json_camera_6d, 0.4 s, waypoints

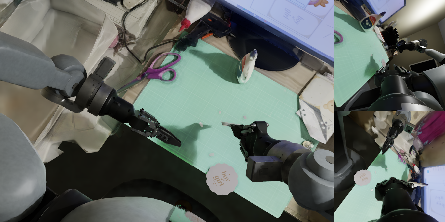R 153 36 941, -34 -29 89, 9 -96 -28, 1. L 23 70 930, 87 49 10, 1 18 -98, 23. Camera 1016, 0 -25 -97
{"right": {"position": [0.153, 0.036, 0.941], "rotation": [-0.936, 0.018, -0.351, 0.085, -0.957, -0.277], "gripper": 0.001}, "left": {"position": [0.023, 0.070, 0.930], "rotation": [0.502, -0.851, -0.156, 0.007, 0.184, -0.983], "gripper": 0.023}}

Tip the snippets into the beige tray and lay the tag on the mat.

{"right": {"position": [0.194, 0.052, 0.949], "rotation": [-0.868, -0.299, -0.396, 0.380, -0.914, -0.144], "gripper": 0.000}, "left": {"position": [0.052, 0.152, 0.947], "rotation": [0.158, -0.981, 0.110, 0.043, -0.104, -0.994], "gripper": 0.022}}
